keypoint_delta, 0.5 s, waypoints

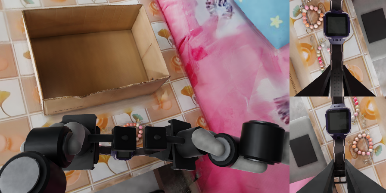R 206 543 99, -41 91 -3, -2 2 100, 18. L 62 544 95, 41 91 0, 2 0 -100, 18. Camera 629, 30 88 38, 95 -32 0

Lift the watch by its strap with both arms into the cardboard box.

R480396573497499517490494487 L486394535502500545494496517
